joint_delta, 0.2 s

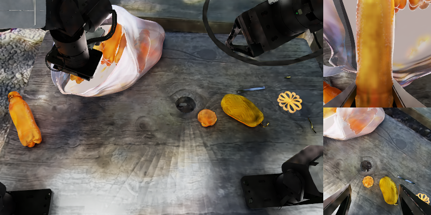R joints 27 62 72 -67 -2 -2, 228 -186 267, 48 28 -83, 50 -87 -1, 65. L joints -35 98 69 -52 -17 -14, 303 162 93, 28 16 -95, -29 -92 -24, 37. Camera -83 -1 550, 51 -7 -86, -7 -100 3

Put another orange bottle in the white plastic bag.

R500500500500500500501 L514507524510508540494
